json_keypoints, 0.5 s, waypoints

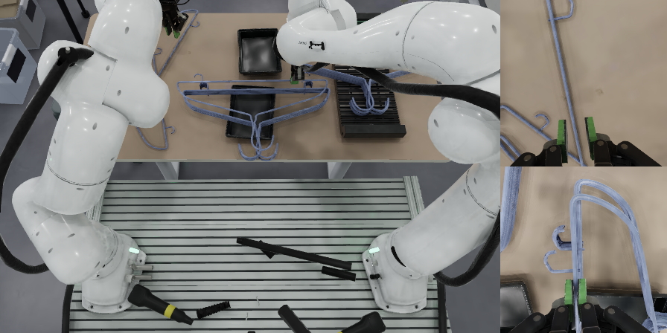R 485 -122 95, 0 0 -100, -100 -2 0, 4. L 684 263 83, 0 0 -100, -44 -90 0, 20. Camera -192 7 945, 42 0 -91, 0 -100 0
{"right": {"points": [485.1, -121.4, 215.4, 496.6, -121.4, 95.4, 472.5, -121.8, 95.5]}, "left": {"points": [684.1, 264.1, 202.7, 675.1, 245.4, 82.8, 692.9, 281.6, 82.6]}}

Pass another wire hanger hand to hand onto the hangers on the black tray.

{"right": {"points": [484.9, -121.5, 215.3, 494.7, -121.4, 95.2, 474.3, -121.8, 95.3]}, "left": {"points": [705.5, 265.2, 191.6, 698.4, 245.8, 71.8, 712.4, 283.3, 71.5]}}
